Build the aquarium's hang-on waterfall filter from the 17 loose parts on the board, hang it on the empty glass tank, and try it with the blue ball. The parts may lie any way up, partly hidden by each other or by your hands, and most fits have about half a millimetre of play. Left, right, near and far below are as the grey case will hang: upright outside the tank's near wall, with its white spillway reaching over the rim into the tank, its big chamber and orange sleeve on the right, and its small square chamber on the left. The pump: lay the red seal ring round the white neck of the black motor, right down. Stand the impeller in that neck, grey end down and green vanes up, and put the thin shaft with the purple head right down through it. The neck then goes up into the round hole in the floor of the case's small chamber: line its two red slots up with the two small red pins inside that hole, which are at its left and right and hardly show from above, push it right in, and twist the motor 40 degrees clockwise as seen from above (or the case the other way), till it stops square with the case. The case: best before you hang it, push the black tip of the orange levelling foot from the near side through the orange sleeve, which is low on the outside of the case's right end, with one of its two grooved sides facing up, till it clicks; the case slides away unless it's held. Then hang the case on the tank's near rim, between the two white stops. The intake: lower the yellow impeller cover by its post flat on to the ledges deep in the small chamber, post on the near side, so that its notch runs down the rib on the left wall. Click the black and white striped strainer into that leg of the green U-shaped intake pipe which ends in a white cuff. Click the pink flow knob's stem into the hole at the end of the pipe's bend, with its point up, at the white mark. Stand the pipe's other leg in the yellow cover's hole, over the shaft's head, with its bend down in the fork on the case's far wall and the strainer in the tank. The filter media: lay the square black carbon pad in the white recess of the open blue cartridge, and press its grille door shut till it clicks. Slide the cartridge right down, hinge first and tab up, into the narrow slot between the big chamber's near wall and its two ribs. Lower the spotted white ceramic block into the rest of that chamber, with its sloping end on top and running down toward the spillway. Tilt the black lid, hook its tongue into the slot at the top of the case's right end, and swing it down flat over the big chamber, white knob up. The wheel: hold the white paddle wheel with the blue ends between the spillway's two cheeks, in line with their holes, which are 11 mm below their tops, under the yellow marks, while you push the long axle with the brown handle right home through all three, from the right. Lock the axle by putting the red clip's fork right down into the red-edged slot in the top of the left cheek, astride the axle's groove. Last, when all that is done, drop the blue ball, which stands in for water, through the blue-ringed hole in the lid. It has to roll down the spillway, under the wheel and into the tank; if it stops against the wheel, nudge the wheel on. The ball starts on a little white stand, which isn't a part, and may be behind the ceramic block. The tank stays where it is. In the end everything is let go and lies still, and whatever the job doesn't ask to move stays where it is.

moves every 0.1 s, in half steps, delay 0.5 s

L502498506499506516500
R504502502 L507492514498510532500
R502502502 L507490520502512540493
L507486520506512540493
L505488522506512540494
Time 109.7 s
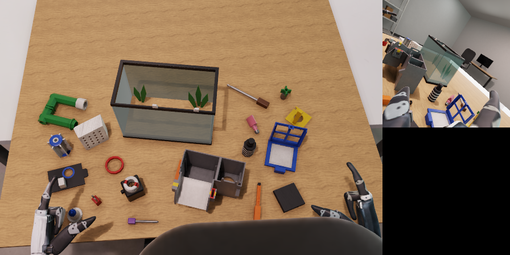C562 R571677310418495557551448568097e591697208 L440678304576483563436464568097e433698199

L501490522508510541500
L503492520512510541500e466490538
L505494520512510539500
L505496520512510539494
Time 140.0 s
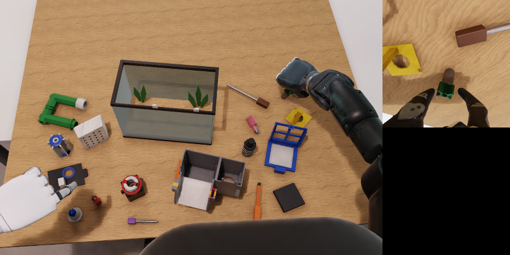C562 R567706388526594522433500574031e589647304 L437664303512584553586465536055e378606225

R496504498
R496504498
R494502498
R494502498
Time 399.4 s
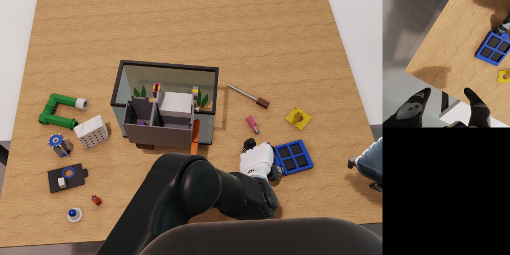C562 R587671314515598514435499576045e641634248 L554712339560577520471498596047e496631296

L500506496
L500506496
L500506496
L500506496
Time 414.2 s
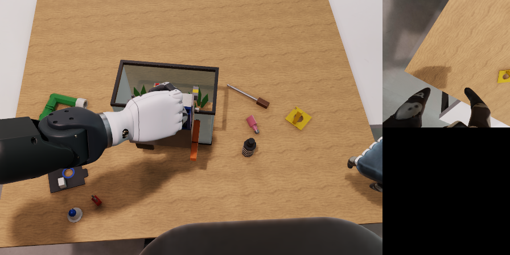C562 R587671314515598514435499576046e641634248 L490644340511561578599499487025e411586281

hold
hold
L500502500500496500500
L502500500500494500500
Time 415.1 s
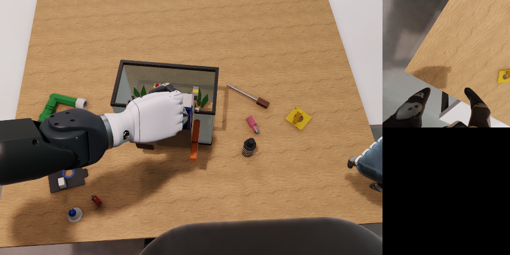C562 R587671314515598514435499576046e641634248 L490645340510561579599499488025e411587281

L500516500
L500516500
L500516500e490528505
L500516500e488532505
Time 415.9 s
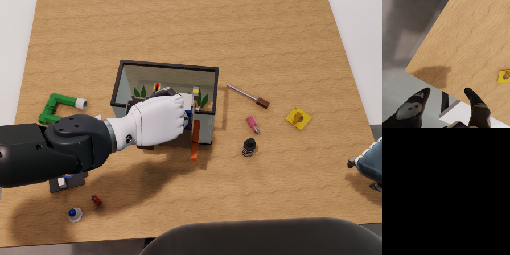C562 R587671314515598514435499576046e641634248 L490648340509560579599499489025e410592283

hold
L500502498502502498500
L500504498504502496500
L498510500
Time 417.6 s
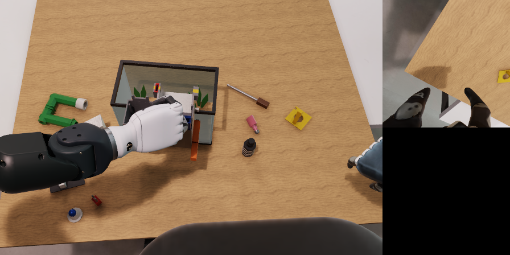C562 R587671314515598514435499576046e641634248 L490654340511559580599498488025e407601285

L500516502
L500514502e496528502
L500514502e494530502
L500516502
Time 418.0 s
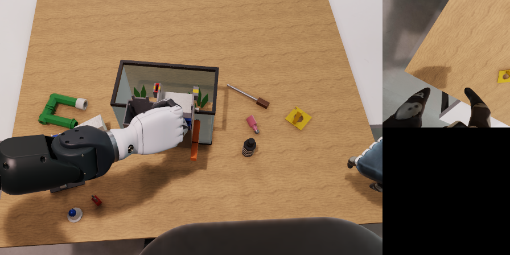C562 R587671314515598514435499576046e641634248 L490657340511559580599498488025e406605285

L500516502
L500510502
L500504502
hold
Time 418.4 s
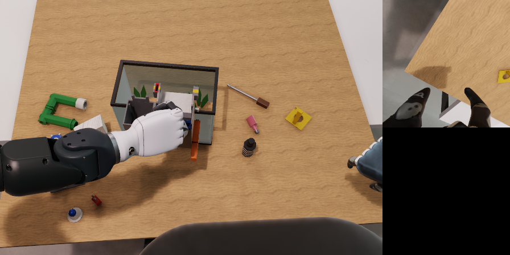C562 R587671314515598514435499576046e641634248 L490659340511559580599498488025e406608286

hold
hold
L500500502500498500525
L500500502500498500525
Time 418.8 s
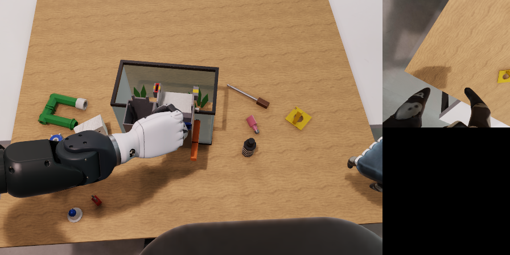C562 R587671314515598514435499576046e641634248 L490661340511559580599498488025e405611286

L500500500500500500512
hold
hold
hold
hold
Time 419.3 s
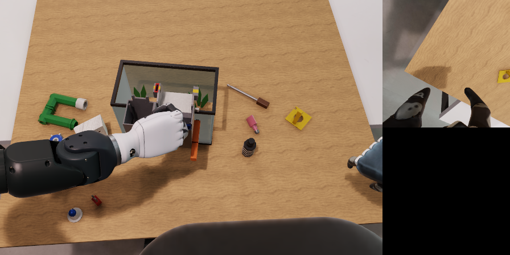C562 R587671314515598514435499576046e641634248 L489662341510559580599498489035e405611286

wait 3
L498460496498500500500
L496420494496498498500
L470424506497488490500
L441458514495480482500
L443494511491482485500e462514466
L439506510489480485500
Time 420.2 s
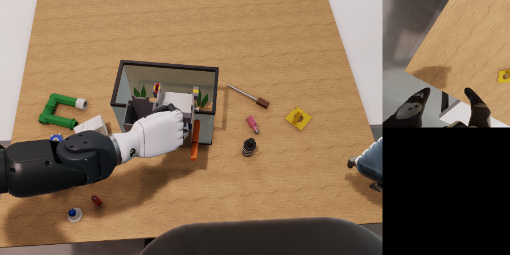C562 R587671314515598514435499576046e641634248 L489661341510560579599498489040e405610285

L433510512485476479500
L449510509489482485500
L449510511489482485505
L445510511485478479505
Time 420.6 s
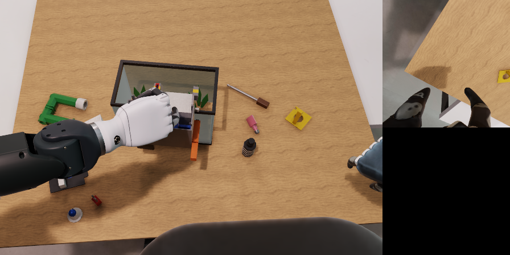C562 R587671314515598514435499576046e641634248 L483650342508562578600491497040e401605280

L431514516485472475500e468530464
L431514516485472475500e470534466
L437518514483472475500
L441520516483470477500
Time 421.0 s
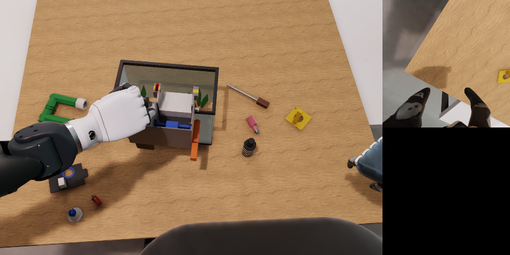C562 R587671314515598514435499576046e641634248 L473652344505568573597480511040e394608274

L447518517483472477500
L449516517483474475500
L451514519483472475500
L453516519483472477500
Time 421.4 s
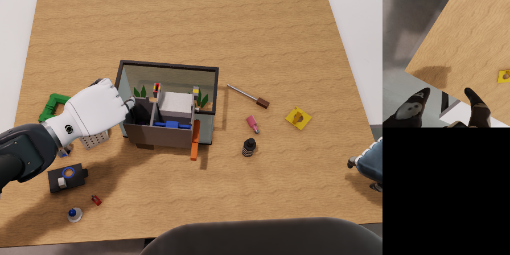C562 R587671314515598514435499576047e641634248 L461654346505574567590467529042e390612269

L457516519485474477505e493530492
L459518520485472477500e494534494
L461526518481472477500
L467528516481474477500
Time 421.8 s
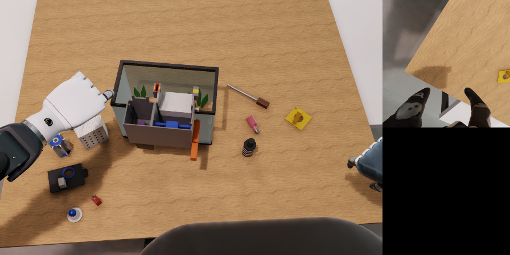C562 R587671314515598514435499576047e641634248 L451656350506580559575457550042e388615266

L471526518483474477500
L475526519483474477500
L477528515483474475500
L479528515483474475500e504534504
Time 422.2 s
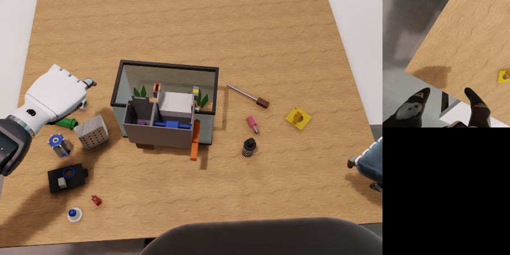C562 R587671314515598514435499576047e641634248 L442658354509584553557452567044e386619264

L479532513483474477500e504536504
L481536509483474475500
L484538505481474477500
L484538505483474477500
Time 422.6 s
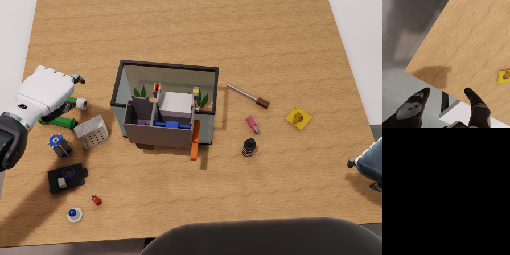C562 R587671314515598514435499576047e641634248 L436663358515588545535452581044e387623265

L488534503485472477500
L486520505487472485500e530412538
L489500511491476485500
L500508508491478481500
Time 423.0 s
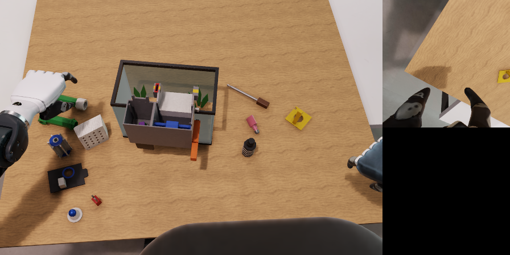C562 R587671314515598514435499576047e641634248 L432668360522589539511458590044e388627267

L502530494487476479500
L505542484485476479500
L511536483487478481500
L511532481487482483500
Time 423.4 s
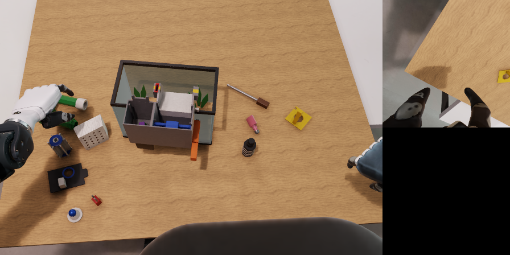C562 R587671314515598514435499576047e641634248 L428677360532589533483471594044e391617272

L511526483489486485500
L507520486493488490500
L507520486494490492500e511490513
L507518486494492494500e513486515
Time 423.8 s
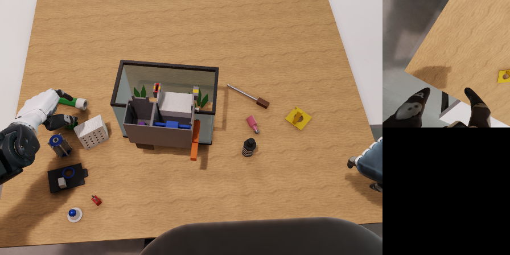C562 R587671314515598514435499576047e641634248 L428683358539586531465483592044e394615274

L509510491494494494500
L512504497498494494500
L508508494498494494500
L508510493496494492500e515484515
